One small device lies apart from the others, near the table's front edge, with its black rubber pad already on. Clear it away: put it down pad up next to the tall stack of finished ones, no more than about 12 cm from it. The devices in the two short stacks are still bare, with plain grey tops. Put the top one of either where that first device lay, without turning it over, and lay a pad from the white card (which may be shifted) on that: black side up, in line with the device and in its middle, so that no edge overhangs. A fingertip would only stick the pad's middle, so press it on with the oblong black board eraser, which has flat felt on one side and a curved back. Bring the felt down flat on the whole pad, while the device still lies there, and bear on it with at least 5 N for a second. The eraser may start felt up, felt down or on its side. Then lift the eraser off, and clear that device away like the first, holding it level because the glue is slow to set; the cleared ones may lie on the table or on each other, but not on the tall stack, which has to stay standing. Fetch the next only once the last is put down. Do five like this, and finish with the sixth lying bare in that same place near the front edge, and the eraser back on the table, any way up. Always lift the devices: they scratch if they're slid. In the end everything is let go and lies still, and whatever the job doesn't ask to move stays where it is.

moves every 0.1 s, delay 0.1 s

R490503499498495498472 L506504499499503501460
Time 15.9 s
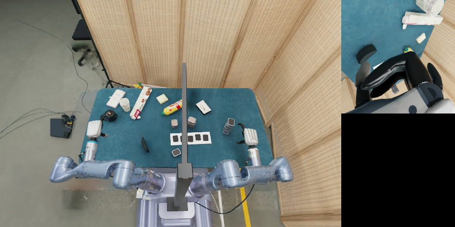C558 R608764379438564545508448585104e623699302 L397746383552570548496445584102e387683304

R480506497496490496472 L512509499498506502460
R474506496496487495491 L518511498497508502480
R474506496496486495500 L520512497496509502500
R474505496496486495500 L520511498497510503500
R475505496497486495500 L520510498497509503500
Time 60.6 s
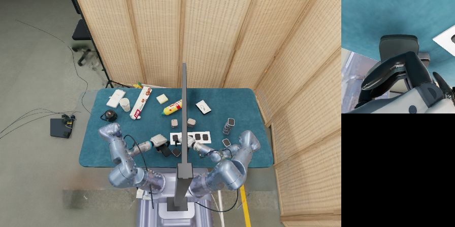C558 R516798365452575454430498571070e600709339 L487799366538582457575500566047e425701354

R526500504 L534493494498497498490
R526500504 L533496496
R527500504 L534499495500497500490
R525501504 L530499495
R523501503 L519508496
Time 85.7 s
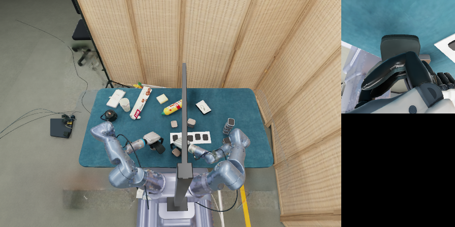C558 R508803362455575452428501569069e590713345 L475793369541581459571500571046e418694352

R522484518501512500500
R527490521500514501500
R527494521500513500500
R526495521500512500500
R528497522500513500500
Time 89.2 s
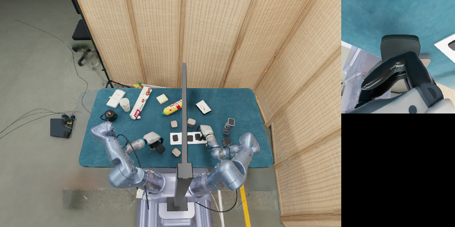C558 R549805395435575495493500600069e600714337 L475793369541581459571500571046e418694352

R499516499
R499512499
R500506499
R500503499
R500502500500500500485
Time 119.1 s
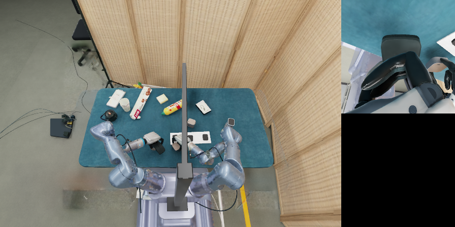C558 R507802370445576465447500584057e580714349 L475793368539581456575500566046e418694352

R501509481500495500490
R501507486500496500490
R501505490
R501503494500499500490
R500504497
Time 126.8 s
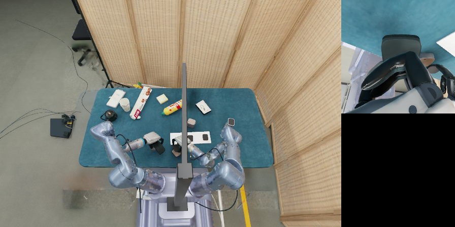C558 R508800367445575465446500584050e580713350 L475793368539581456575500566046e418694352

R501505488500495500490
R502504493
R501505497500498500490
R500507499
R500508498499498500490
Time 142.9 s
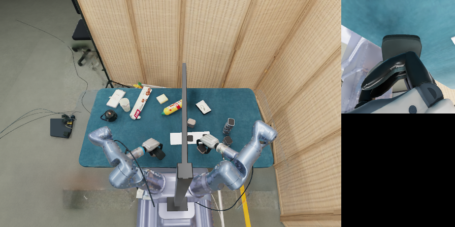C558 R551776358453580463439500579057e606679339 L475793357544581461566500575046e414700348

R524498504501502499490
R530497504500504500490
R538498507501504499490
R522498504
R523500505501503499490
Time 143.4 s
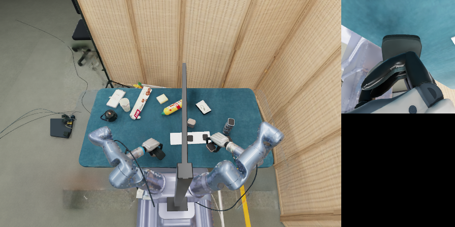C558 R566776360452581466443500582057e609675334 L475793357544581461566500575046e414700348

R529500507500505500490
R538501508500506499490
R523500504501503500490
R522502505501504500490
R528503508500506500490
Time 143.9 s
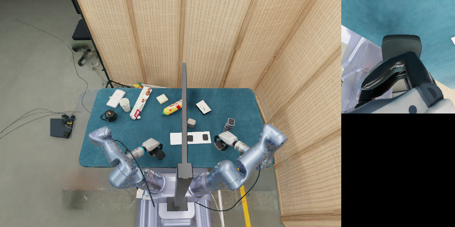C558 R578776363449581470450500586057e611675332 L475793357544581461566500575046e414700348

R535505510500507499490
R521503505500504500490
R520505505500505500490
R526507508500507501490
R534509511501509500490
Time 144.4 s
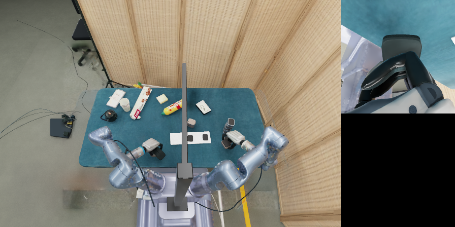C558 R592778367446581475459501591057e613678330 L475793357544581461566500575046e414700348

R519506507501505500490
R518508508500506500490
R524511512500509501490
R531514513500511500490
R517509508500506500490
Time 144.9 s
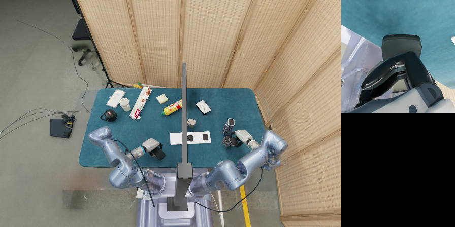C558 R606783373443581484473500596057e615684328 L475793357544581461566500575046e414700348

R515512509500506500490
R520517513500510500490
R526521514500512500490
R515513509500507501490
R511516510500508500490
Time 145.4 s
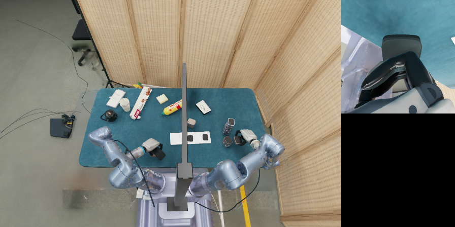C558 R616790378442581493488500599057e615691327 L475793357544581461566500575046e414700348

R511523515501511500490
R512526515500512501490
R506516508500507501490
R502513507500506500490
R502515508500507500490
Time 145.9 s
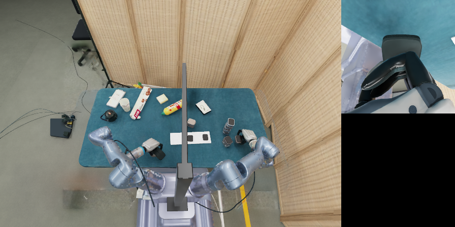C558 R622800384442581503505500600057e614700328 L475793357544581461566500575046e414700348

R500515508500507501490
R499512507501506501490
R499510506500505501490
R499506503
R500504502
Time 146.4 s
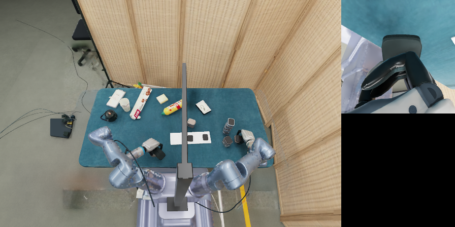C558 R622806387442581508514501599057e612705328 L475793357544581461566500575046e414700348

R499505503
R499507502501501500490
R499507500
R499506500
R499504501
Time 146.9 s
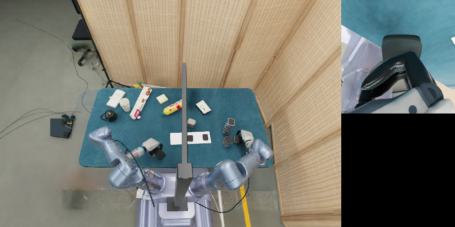C558 R622808388442581509515500599057e611708328 L475793357544581461566500575046e414700348

R499503500
hold
hold
hold
hold
R500500500500500501514
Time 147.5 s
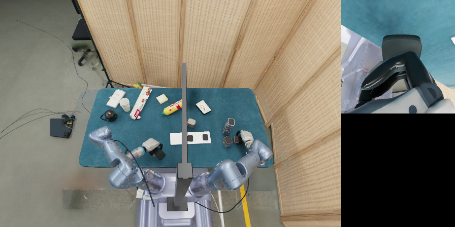C558 R622809388442581509515500599057e611709327 L475793357544581461566500575046e414700348

hold
R500500500500500500516
R500500499500500500510
R499496500500500500509
R500491500500500500507
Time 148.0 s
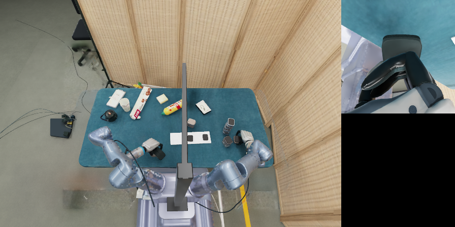C558 R622809387442581509515500599067e611707328 L475793357544581461566500575046e414700348

R501480502500500500505
R502472503
R497472495501497498505
R492476485500493496505
R479476475499488495500
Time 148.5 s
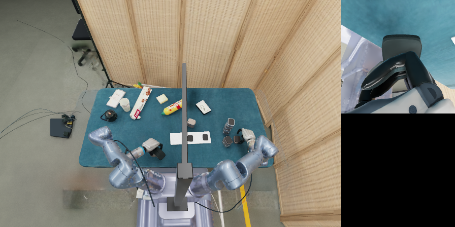C558 R620799384443582506510500599070e613697329 L475793357544581461566500575046e414700348

R470470472500485493500
R466474480501486495500
R469479489501489496500
R469482491501489496500
R480488494500493498500
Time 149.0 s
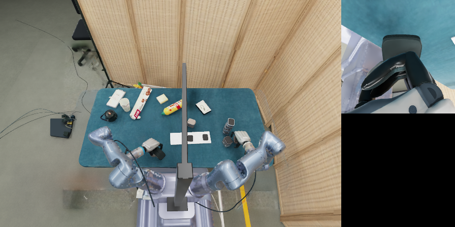C558 R604788374453588494486500599070e614686329 L475793357544581461566500575046e414700348

R479490498500493497500
R472489500501491495500
R464487501502489497500
R478491501501493498500
R478493503501493497500
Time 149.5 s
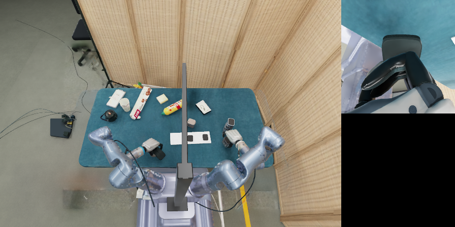C558 R590783373459591488472500596070e611681333 L475793357544581461566500575046e414700348

R472493505501491496500
R464491507501489497500
R476493506501493498500
R477495508502494497500
R472496511502491496500
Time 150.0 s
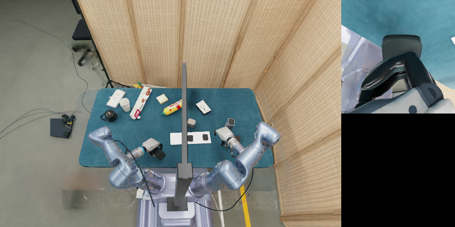C558 R579780376467593485459500591070e607679337 L475793357544581461566500575046e414700348

R462495512502489497500
R476497508501493498500
R476498509501493499500
R473499514502491496500
R465498518503489496500
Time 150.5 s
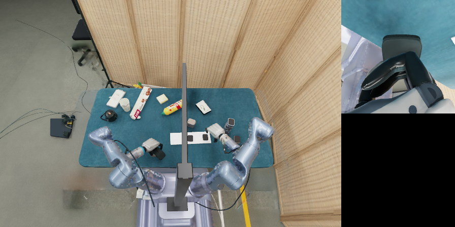C558 R563778382477596484444500583070e600677343 L475793357544581461566500575046e414700348

R477499512502493498500
R479500513502492498500e491500506
R476502519502490497500
R469501523503489497500
R479501514502493498500
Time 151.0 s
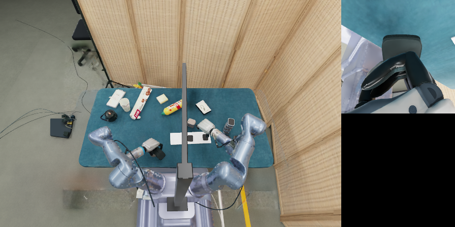C558 R552779389483597485432500574070e594677348 L475793357544581461566500575046e414700348

R482503516502492498500
R480506524503490497500
R475505528504488497500
R483504517503492498500
R489507520503492497500
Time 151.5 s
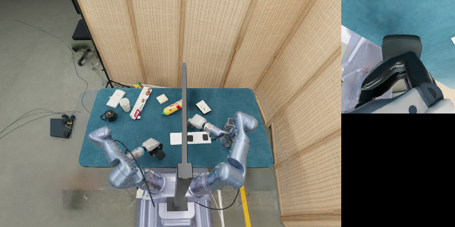C558 R541781401490599488421499561070e586680353 L475793357544581461566500575046e414700348

R489511527503490497500
R488511532505489496500
R491508520504492497500
R497508516503493498500
R502510517502493498500
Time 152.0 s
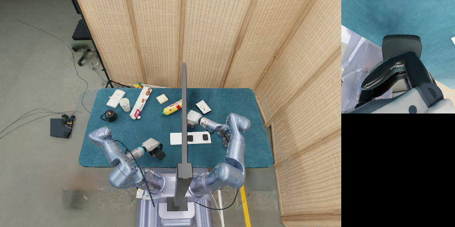C558 R536785413494600492413499549070e581687355 L475793357544581461566500575046e414700348

R504509517503494497500
R502508513502495498500
R501506511501496499500
R502505507501497499500
R502504505501497499500
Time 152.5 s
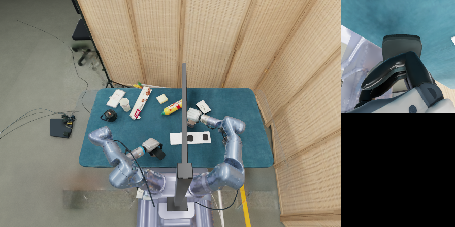C558 R537788419497600495410500543071e579693356 L475793357544581461566500575046e414700348

R502505504
R502505505501498499500
R502505504501498499500
R502505502
R501506500
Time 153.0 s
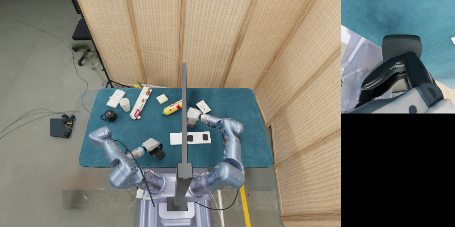C558 R538790422498600497408500540071e578698355 L475793357544581461566500575046e414700348

R501504499
hold
hold
hold
R500510500498500501500
R500519499497501502500
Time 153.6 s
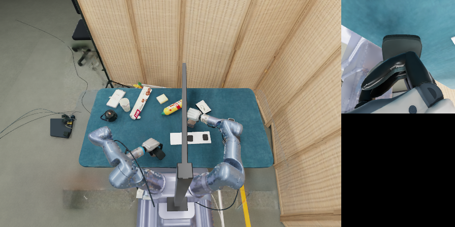C558 R538792422497600495408499540071e577701355 L475793357544581461566500575046e414700348

R500522497
R499519498
R499512500500500500492
R500508499500500499492
R500503500500500499482
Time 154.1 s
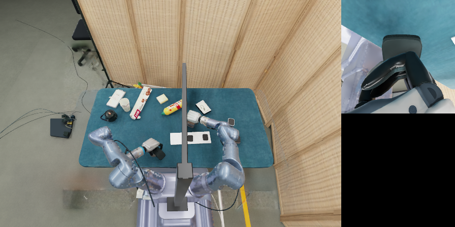C558 R538800421497600494409500541069e576710353 L475793357544581461566500575046e414700348

R501501500500500500484
R500500500500500500484
R500501500500500500486
R500496500500500500486
R500491500500500500486
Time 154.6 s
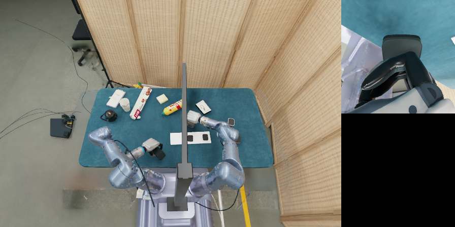C558 R538800421497600494409500541057e576708353 L475793357544581461566500575046e414700348

R497482497
R494475494
R488481483
R485489475500502501490
R482494469498503501490
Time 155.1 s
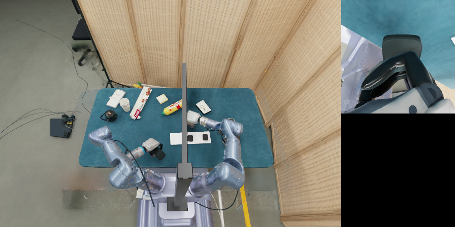C558 R535793415498600495408500540057e578698355 L475793357544581461566500575046e414700348

R482495470498503501490
R482497470
R482499469499502502490
R488498482
R489499482
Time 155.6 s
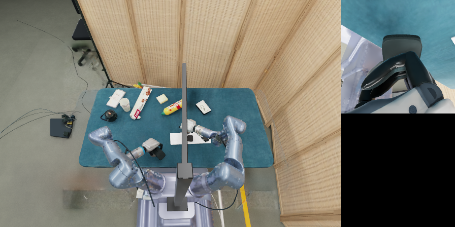C558 R527793399498600493409501542057e579693356 L475793357544581461566500575046e414700348

R486502476501502500490
R480504467
R487502479498502502490
R488503480499502502490
R486505476
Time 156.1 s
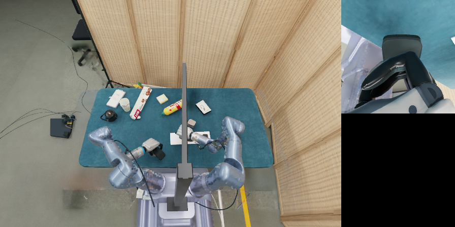C558 R521794388498600494410501544057e578696355 L475793357544581461566500575046e414700348

R481508466498502501490
R488504480
R488506481e498517496
R486509477e496525494
R483512469498502502490
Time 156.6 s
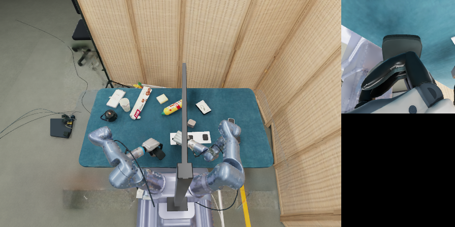C558 R514798375498600494411501545057e575705354 L475793357544581461566500575046e414700348

R488508480
R492510487
R493512490
R494512489
R496510491
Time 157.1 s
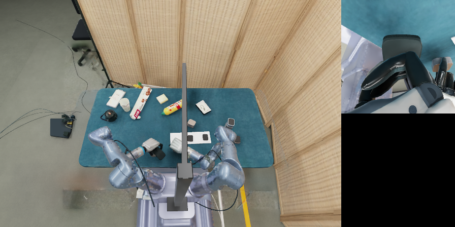C558 R509804366496600493412500547057e573714351 L475793357544581461566500575046e414700348

R497508494501501500490
R498505497
R499505499
R501506500
R501507499
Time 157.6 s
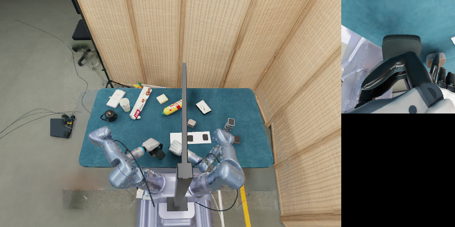C558 R508807365496600494412500548057e571718350 L475793357544581461566500575046e414700348

R500507499
R499506500
R499505500
R500503500
hold
